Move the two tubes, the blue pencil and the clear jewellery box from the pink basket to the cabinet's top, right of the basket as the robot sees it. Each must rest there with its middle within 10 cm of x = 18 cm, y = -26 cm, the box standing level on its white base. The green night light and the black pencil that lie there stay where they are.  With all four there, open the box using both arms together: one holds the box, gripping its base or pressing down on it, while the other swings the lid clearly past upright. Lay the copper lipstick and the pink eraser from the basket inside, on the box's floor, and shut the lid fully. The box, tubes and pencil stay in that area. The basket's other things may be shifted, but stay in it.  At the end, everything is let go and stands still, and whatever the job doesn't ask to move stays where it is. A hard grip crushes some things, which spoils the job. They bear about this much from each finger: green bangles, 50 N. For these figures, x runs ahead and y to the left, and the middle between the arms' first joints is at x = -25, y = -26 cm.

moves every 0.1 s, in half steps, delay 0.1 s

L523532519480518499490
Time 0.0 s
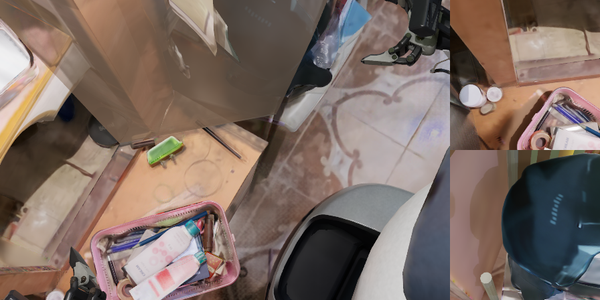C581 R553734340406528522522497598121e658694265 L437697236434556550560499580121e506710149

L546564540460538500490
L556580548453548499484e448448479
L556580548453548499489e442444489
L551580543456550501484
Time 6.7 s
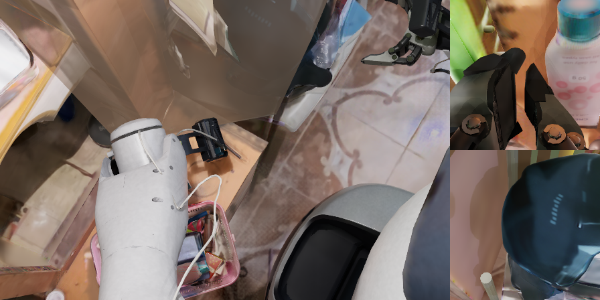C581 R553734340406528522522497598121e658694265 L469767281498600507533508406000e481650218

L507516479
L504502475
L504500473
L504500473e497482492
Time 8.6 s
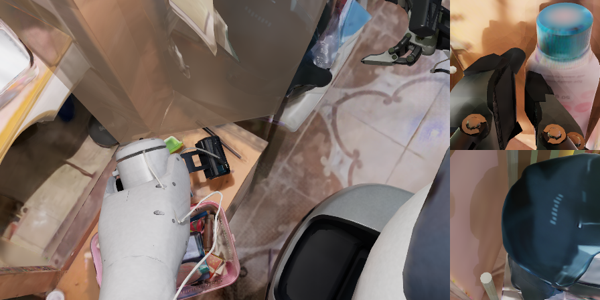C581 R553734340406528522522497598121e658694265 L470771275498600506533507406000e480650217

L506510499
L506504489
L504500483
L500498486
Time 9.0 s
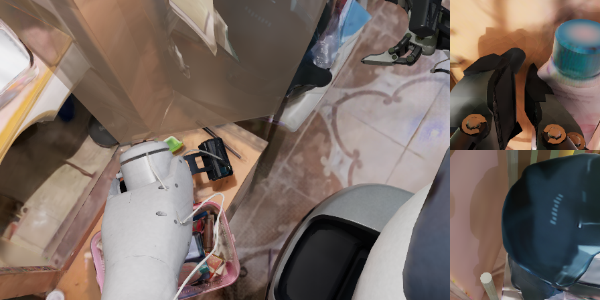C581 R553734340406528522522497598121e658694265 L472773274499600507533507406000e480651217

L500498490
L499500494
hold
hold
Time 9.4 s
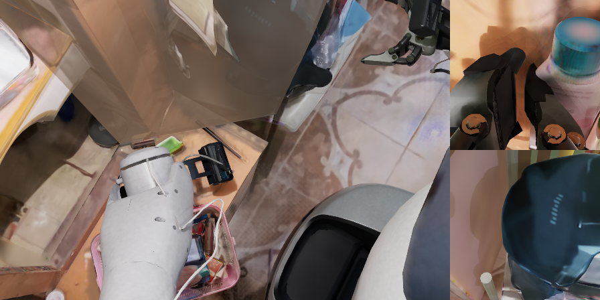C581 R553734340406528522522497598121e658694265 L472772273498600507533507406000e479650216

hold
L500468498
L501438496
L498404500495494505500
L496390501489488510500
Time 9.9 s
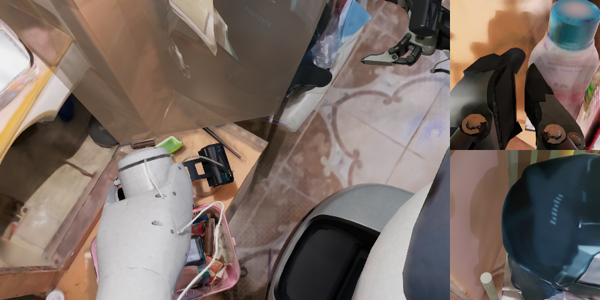C581 R553734340406528522522497598121e658694265 L472767271498600506533506406000e478646214

L485418470492488511514
L474454433492490511510
L467484402491490507517
L465492402493490507510e478482435
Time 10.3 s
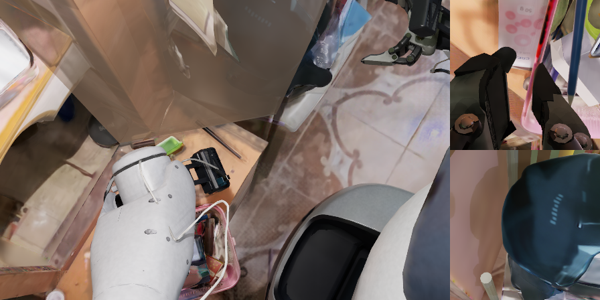C581 R553734340406528522522497598121e658694265 L468752261491600497541501409011e479632209

L479498440497494505507e483496456
L496498486
L501496508
L499496508
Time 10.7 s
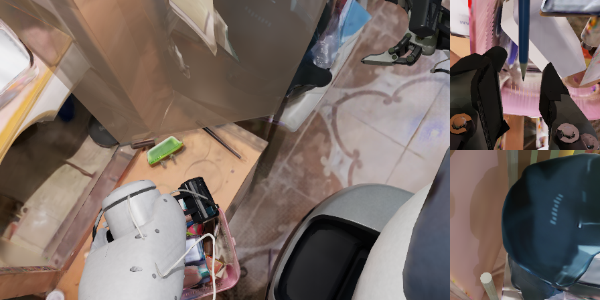C581 R553734340406528522522497598121e658694265 L465752250489599494545499411019e477630202

L501496508
L501496508
L499498506
L500498502
L498498502
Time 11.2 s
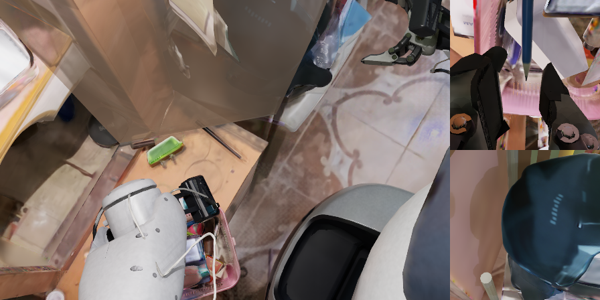C581 R553734340406528522522497598121e658694265 L465752251489599494545500410019e477630202

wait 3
L502528498500502500500
L501556494500506500500
L504554489
L503536493
L500516500498500500480
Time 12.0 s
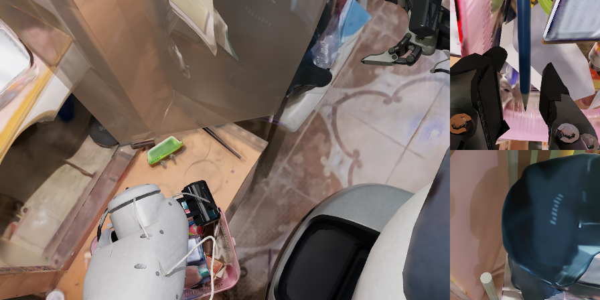C581 R553734340406528522522497598121e658694265 L465759250488599495542500409019e476635203

L502508498498500500480
L501502496500500500490
L501502496
L499502496
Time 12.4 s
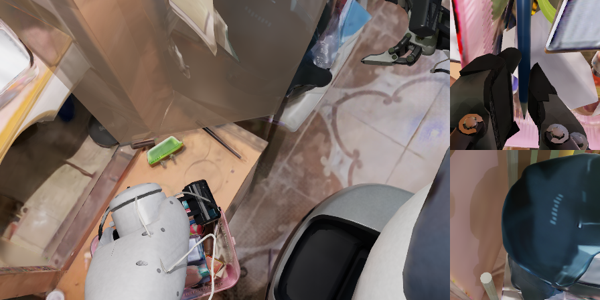C581 R553734340406528522522497598121e658694265 L465760251488599495542500409004e476636204

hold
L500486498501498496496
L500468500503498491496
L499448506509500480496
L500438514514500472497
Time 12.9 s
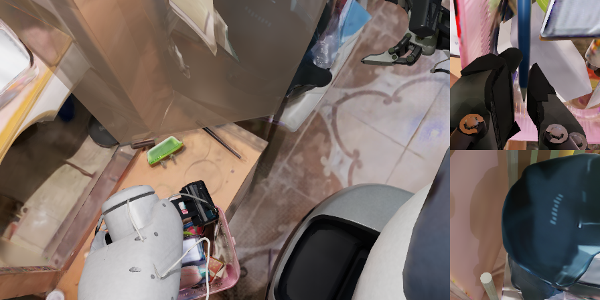C581 R553734340406528522522497598121e658694265 L466757250494600496542499409002e475634201

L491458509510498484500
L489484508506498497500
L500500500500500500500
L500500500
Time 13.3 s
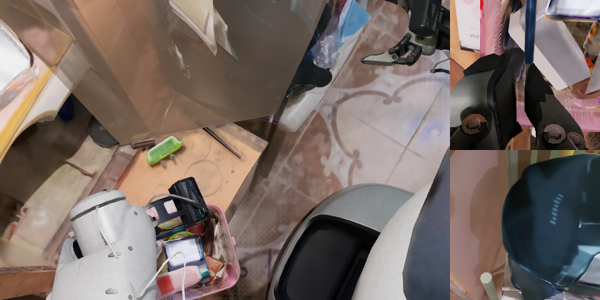C581 R553734340406528522522497598121e658694265 L465750251504600501543500410000e474632195

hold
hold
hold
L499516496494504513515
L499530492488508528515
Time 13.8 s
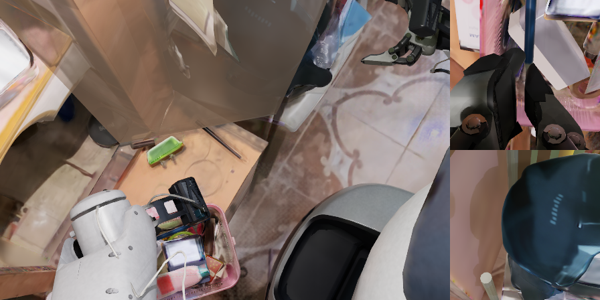C581 R553734340406528522522497598121e658694265 L464751251501600500543500410001e475632196

L509542493491508522515
L509546495494506511506
L503538493
L502528500
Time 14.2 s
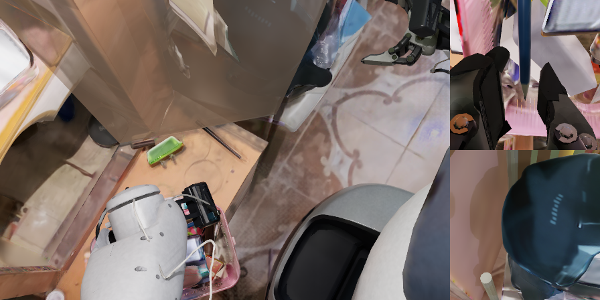C581 R553734340406528522522497598121e658694265 L465758250488599495539500408017e476634203

L496514501500500500482
L498506500500500500482
L498500500500500500492
hold
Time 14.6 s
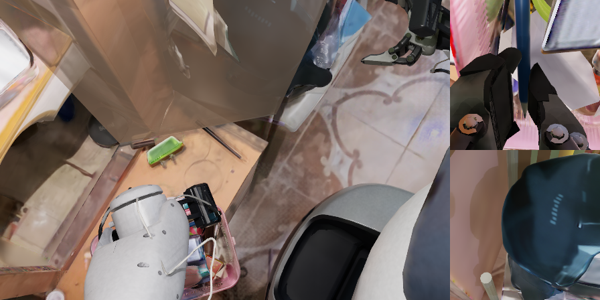C581 R553734340406528522522497598121e658694265 L465761250488599495539500408004e476636204

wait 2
L500484502503500495496
L500466502505500491496
L497446507509500482496
L498436512514500472496
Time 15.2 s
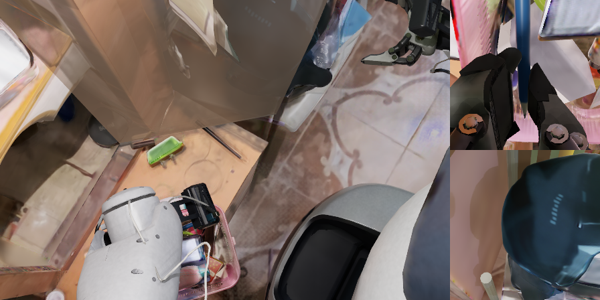C581 R553734340406528522522497598121e658694265 L466757250494600497538499408004e475634201

L491458509509498482496
L489482508
hold
hold
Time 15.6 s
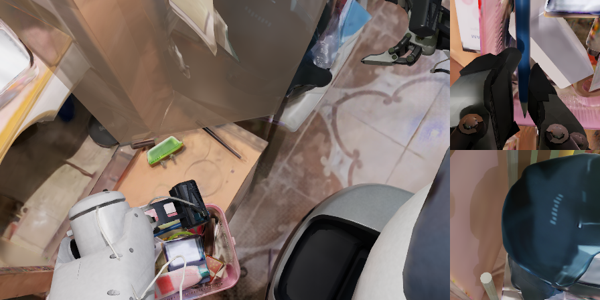C581 R553734340406528522522497598121e658694265 L465750251504600501539500408004e474632195

hold
L494498543518502501496
L488496585536504501496
L486506595542504500496
L487518589540504500496
L494552568522502499496
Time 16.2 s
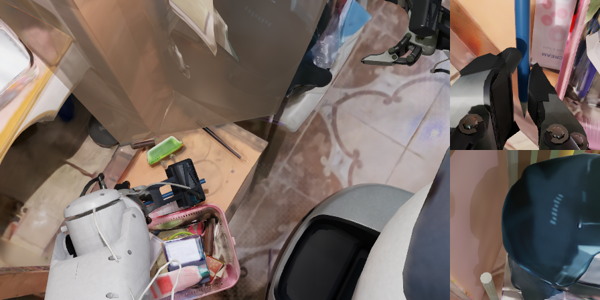C581 R553734340406528522522497598121e658694265 L462750268503597526535523409004e473637195

L499580549506498499496
L506592540
L507590531e506584538
L505562518e505562519
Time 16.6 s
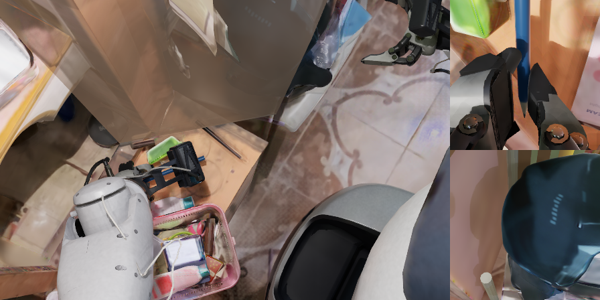C581 R553734340406528522522497598121e658694265 L462765278503595532536528411004e473649201

L505538509
L499514506500500500514
L499504504500500500509
L500500500500500500507
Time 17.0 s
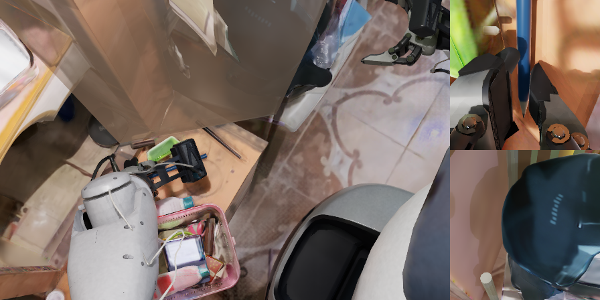C581 R553734340406528522522497598121e658694265 L463772280504595531536528411006e473656204

hold
hold
hold
hold
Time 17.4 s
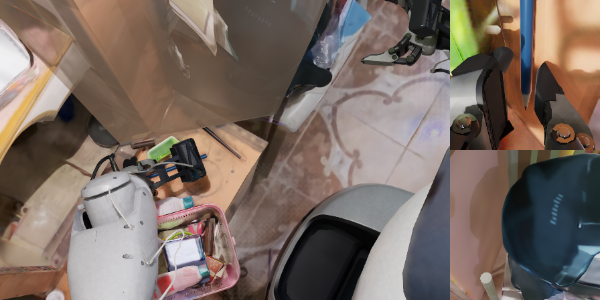C581 R553734340406528522522497598121e658694265 L462772280504595531536528411013e473656204

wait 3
L498466488
L497434478
L494404471
L499394464
L524422442488510504505e498436446
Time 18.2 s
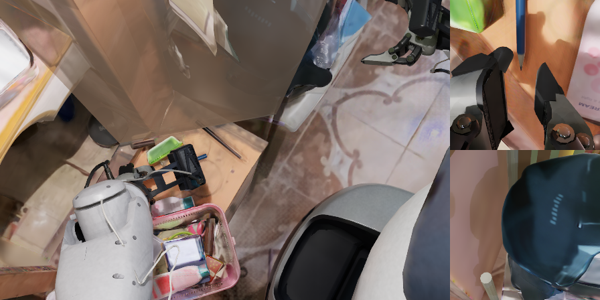C581 R553734340406528522522497598121e658694265 L463761276504595531536527411013e472648198

L546452426473520508505e506446471
L569482419467524507509
L570492417466524505507
L576504412466524503509
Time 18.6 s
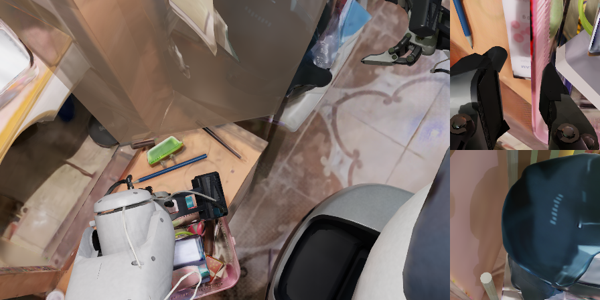C581 R553734340406528522522497598121e658694265 L470750261502599516525515404019e472636191

L574506414468522503506
L577520418482514501500e512476514
L575532422494504501500e504490497
L544522445
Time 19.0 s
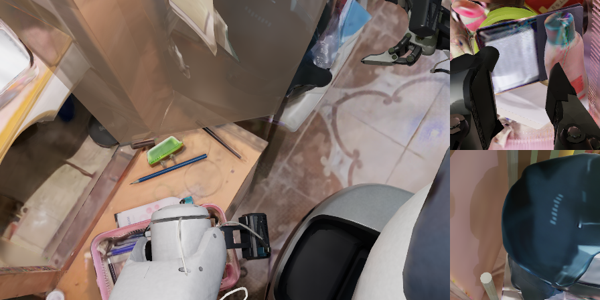C581 R553734340406528522522497598121e658694265 L487753243501600496511496401028e474631194

L517508479
hold
hold
L494522503500496500500
L493542505500492500500
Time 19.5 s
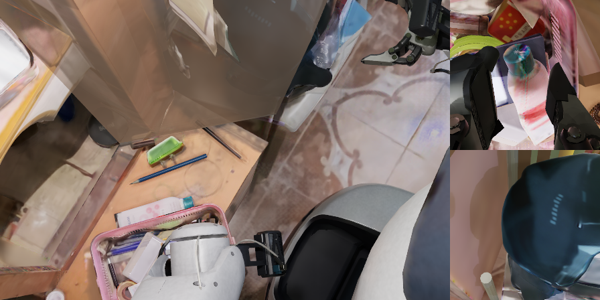C581 R553734340406528522522497598121e658694265 L491756238501600495512495401028e474631194

L496542501
L500530498
L500514500500500500480
L498506500500500500480
